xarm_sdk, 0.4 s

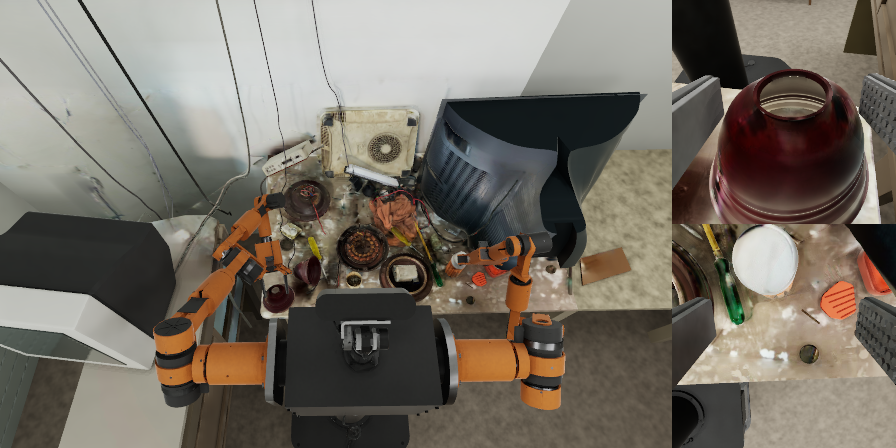R 375 -407 192, 26 -1 -97, -3 -100 0, 73. L 315 257 69, -85 -16 -50, -18 98 -1, 70. Camera -143 45 1460, 47 0 -88, -1 -100 -1
right.set_servo_cartesian([375.0, -407.5, 192.4, -179.9, -14.9, -1.9])
right.set_gripper_position(850)
left.set_servo_cartesian([314.8, 257.3, 69.0, -179.1, -59.8, -170.6])
left.set_gripper_position(822)

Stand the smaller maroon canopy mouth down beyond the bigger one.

right.set_servo_cartesian([374.9, -407.4, 192.3, -180.0, -14.9, -1.9])
left.set_servo_cartesian([317.8, 257.0, 78.5, -179.3, -59.4, -170.2])
left.set_gripper_position(850)
